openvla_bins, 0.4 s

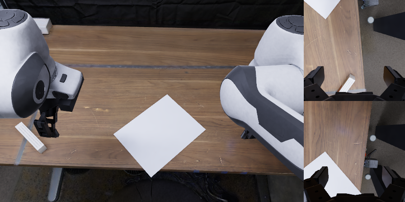R 244 57 688, 0 57 82, 7 82 -57, 77. L -244 49 675, -3 56 83, -14 82 -56, 85. Camera 873, 0 -54 -84

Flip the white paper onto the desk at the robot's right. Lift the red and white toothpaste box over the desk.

101 121 151 129 119 114 215 106 129 146 129 137 139 240
